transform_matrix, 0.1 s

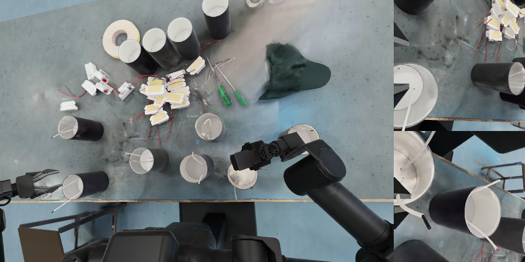R 256 -209 166, -18 62 -77, 96 26 -2, 9. L 221 499 205, 18 -62 -76, -96 -27 -1, 48. Camera 284 -228 909, 12 20 -97, -6 -98 -21
right matrix: -0.189 0.965 -0.182 0.256 0.742 0.262 0.617 -0.209 0.643 -0.019 -0.765 0.166; gripper: 0.009
left matrix: 0.201 -0.963 0.179 0.221 -0.735 -0.269 -0.622 0.499 0.647 -0.006 -0.762 0.205; gripper: 0.048

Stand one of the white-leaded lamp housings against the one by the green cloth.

right matrix: -0.204 0.965 -0.165 0.260 0.737 0.262 0.622 -0.209 0.644 0.005 -0.765 0.204; gripper: 0.000
left matrix: 0.202 -0.963 0.181 0.221 -0.735 -0.271 -0.622 0.499 0.647 -0.007 -0.762 0.205; gripper: 0.046
